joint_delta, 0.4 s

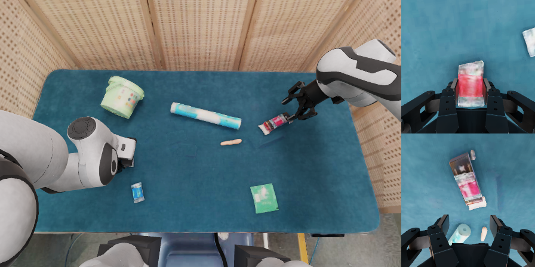R joints -43 33 34 -108 7 123 15, 585 -295 126, -12 43 -90, -97 -25 0, 60. L joints 9 10 1 -162 -3 172 58, 353 319 27, 1 0 -100, -100 0 -1, 32. Camera 166 16 846, 37 2 -93, 9 -100 2

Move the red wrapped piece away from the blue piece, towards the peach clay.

L444365476461532401383468
